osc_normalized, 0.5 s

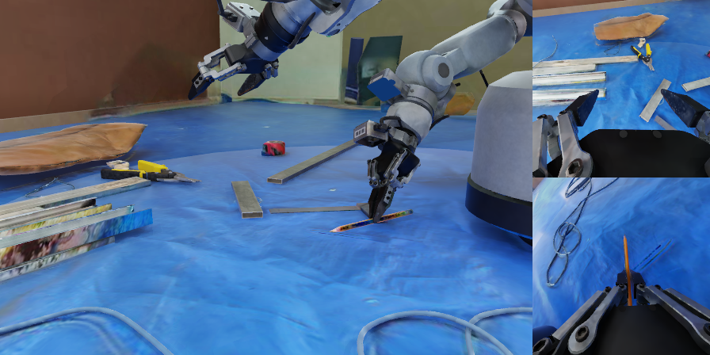R 167 266 34, 8 69 -72, 80 -47 -37, 7. L 414 331 217, 78 -22 -58, -26 -96 1, 101. Camera -7 979 266, 44 -87 -23, -89 -45 0

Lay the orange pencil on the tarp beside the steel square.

[0.005, -0.001, -0.092, 0.000, -0.002, 0.002, 1.00, 0.000, 0.000, 0.000, 0.000, 0.000, 0.000, -1.00]
